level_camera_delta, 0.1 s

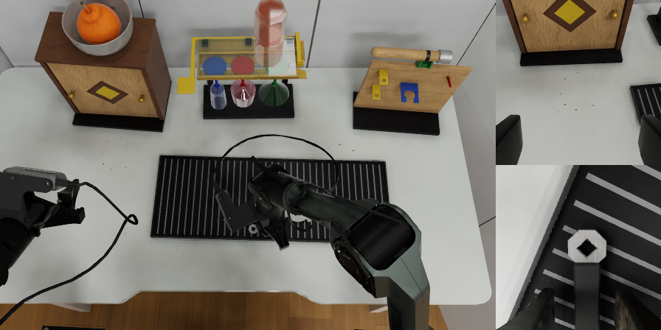R 42 977 275, 1 100 -2, -39 2 92, 35. L -340 743 278, 11 57 81, 99 1 -14, 69. Camera 1001, 0 92 39, 100 0 0

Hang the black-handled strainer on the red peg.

R500506501501500500499 L500500500500500500501
